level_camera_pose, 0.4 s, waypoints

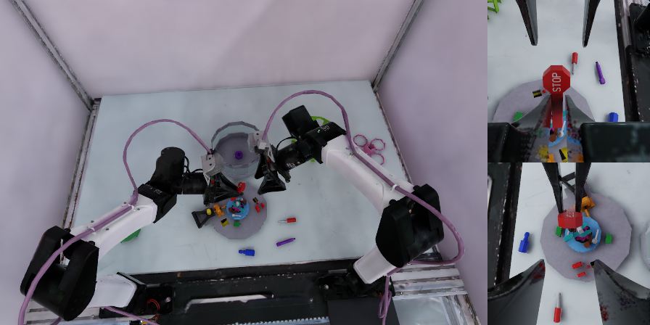R 32 734 352, -83 52 -21, -13 19 97, 46. L -35 756 340, 96 25 13, 17 -16 -97, 10. Camera 923, -1 87 49, 100 1 0
R508684338417552479487519597046 L491689335596525513517484403010

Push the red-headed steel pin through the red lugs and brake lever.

R520694334428568486489509599042 L491690335591533526534477409000
